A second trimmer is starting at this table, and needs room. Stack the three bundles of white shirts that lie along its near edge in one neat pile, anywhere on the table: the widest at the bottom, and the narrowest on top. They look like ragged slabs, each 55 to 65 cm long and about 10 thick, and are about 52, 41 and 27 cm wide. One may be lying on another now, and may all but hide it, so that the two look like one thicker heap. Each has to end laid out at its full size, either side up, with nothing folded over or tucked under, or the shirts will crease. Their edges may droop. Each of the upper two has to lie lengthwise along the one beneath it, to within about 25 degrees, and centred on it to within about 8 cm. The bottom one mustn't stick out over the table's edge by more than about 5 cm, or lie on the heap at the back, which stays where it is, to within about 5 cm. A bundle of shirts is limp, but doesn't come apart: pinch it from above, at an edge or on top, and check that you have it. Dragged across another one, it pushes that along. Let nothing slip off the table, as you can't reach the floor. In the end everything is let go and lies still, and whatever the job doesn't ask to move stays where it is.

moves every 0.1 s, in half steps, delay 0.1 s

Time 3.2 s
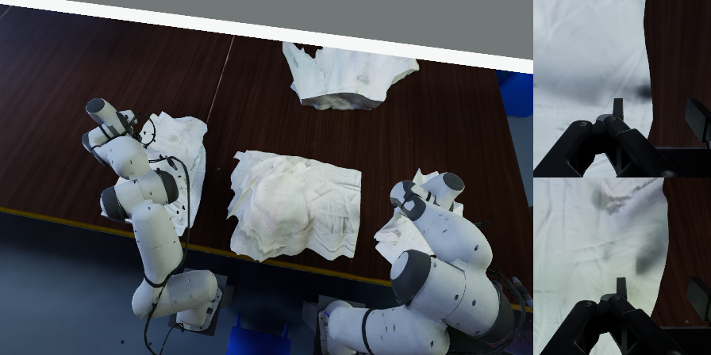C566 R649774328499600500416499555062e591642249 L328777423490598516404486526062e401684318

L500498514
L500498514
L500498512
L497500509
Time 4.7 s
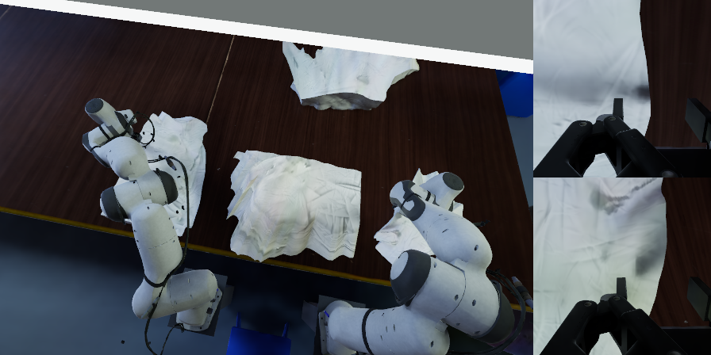C566 R648774329499600500416499554062e591642249 L328777425491598518405486527062e400685318

R487498510 L490516504
R487498510 L490514504
R491498508 L492514503
R495498505 L497516505
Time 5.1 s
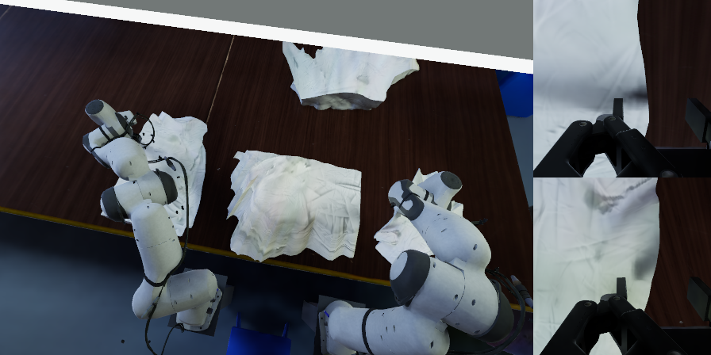C566 R646774330499600500416499554062e591642249 L327780425491598517404487526062e399687319

R497498505 L499516504
R497498505 L499518504
R496498503 L498518502
L498520502
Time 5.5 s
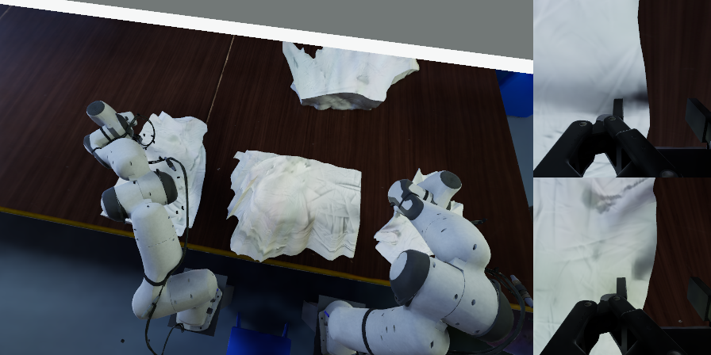C566 R646774330499600501416499555062e591642250 L327781425491598517405487526062e399688319

L498524502
L498530502
L498534502
R500500500 L500500500
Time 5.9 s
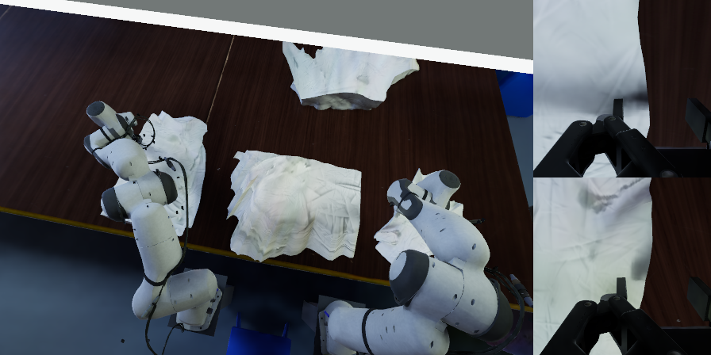C566 R646774330499600501416499555062e590642250 L326782426491598518404486526062e398688319

L500500500
hold
hold
R504506497
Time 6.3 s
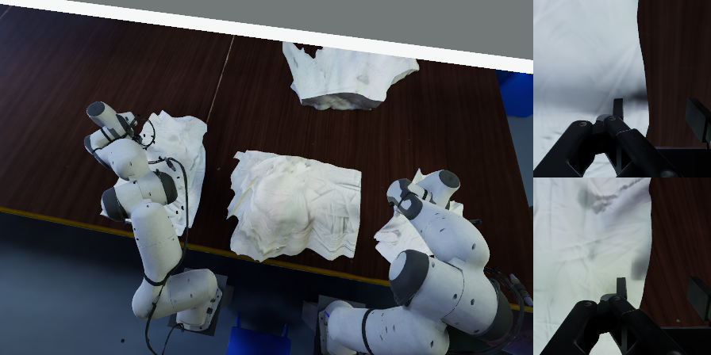C566 R646774331499600500416499555062e590642250 L326782426491598518405486526062e398689319

R505512495
R505512495
R504518497
R502524498
R502528500
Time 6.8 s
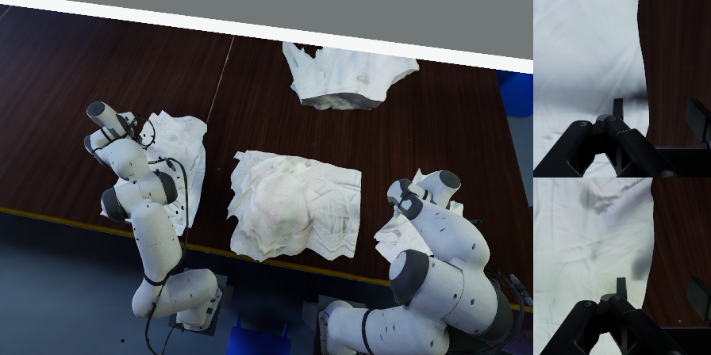C566 R646774330499600500417499555062e590643250 L326782426491598518405486526062e398689319

R502530500
R502530502
R505530505
R505530505
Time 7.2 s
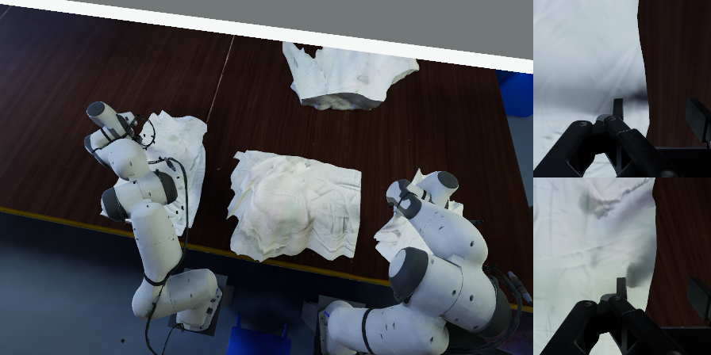C566 R646777329498600499417499556062e591643251 L326782426491598518405486526062e398689319

R503532506
R503530506
R503530506
R503530506
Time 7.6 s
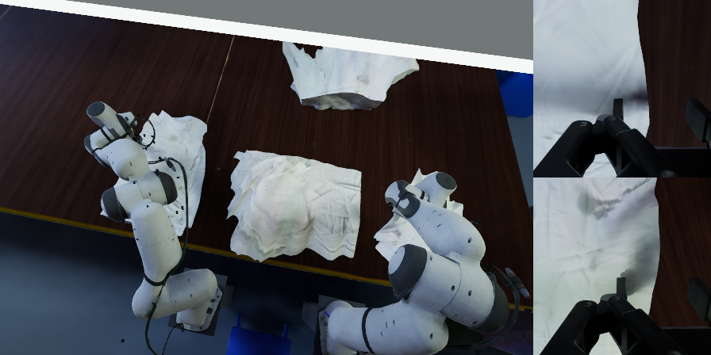C566 R646779329498600499417499556062e591644253 L326782426491598518405486526062e398689319

R501530506
R501534506
R500500500500500500500
R500500500
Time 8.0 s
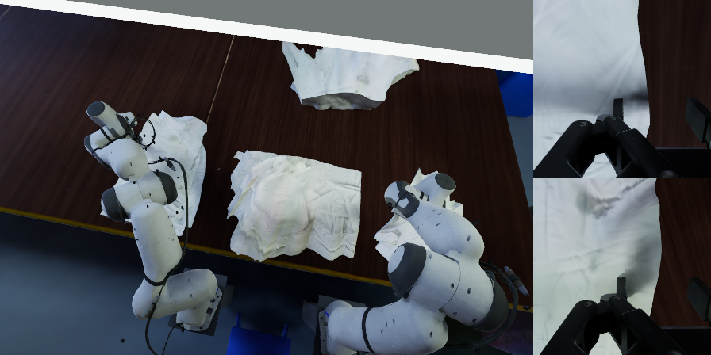C566 R646780330498600499418499557062e591644254 L326782426491598518405486527062e398689319

hold
hold
R500506500500500500460 L500504498500500500460
R500510500500500500460 L500510500500500500460
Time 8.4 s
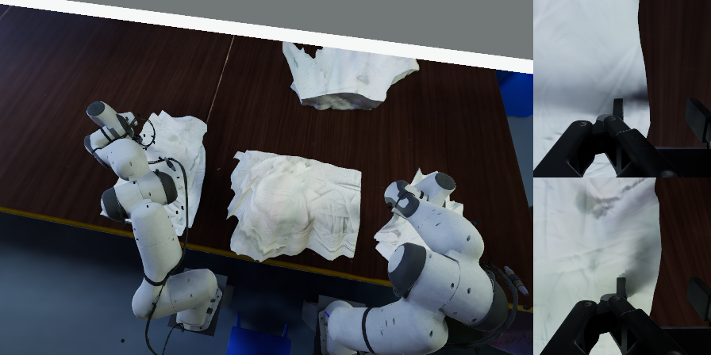C566 R646780330498600499418499557061e591645254 L326782426491598518405486527060e398689319

R500510498500500500460 L500510500500500500460
R500510498500500500460 L498510498500500500460
R500510498500500500460 L496508499500498502462
R500510498500500500468 L492506499502498502471
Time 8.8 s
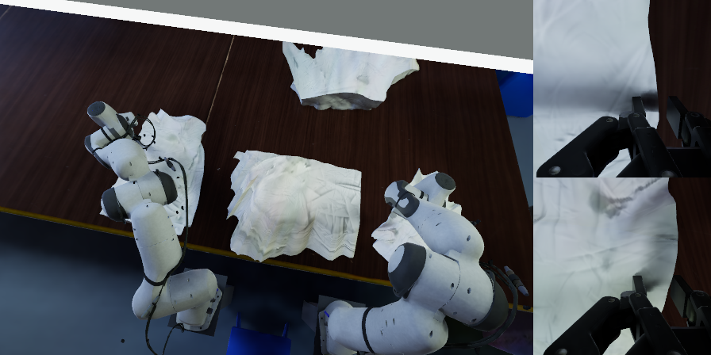C566 R646780330498600499418499557028e591645254 L327782426492598517405487527024e398689319

R500510498500500500477 L492506499502498502481
R500510498500500500486 L492504499502498502491
R500510498500500500490 L492504501502498502491
R500510500500500500490 L494504501502498502491
